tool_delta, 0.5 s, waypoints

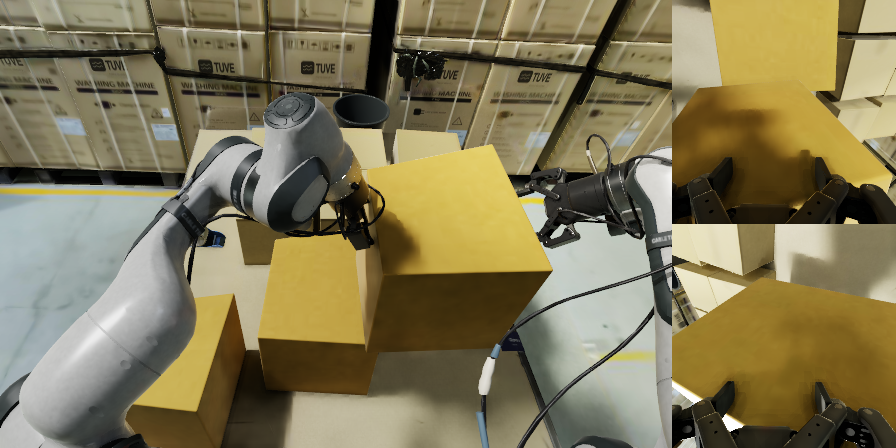R 407 591 608, -60 73 33, 6 45 -89, 89. L 95 591 574, 39 87 29, -6 -29 96, 89. Camera 1235, 4 72 69, 100 -5 0

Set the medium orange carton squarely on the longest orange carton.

R348461605501487502499 L580553464503488507500
